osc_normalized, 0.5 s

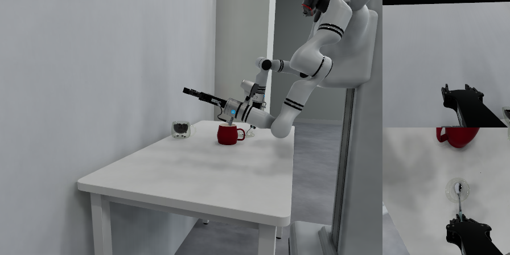R 305 -273 41, 13 -15 -98, 93 -33 18, 11. L 481 271 249, 95 -7 30, -3 -99 -12, 62. Camera 191 1197 307, 29 -94 -19, -95 -30 0

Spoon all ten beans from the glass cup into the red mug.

[0.007, 0.035, -0.015, 0.036, -0.013, -0.003, 0.15, 0.000, 0.000, 0.000, 0.000, 0.000, 0.000, -1.00]
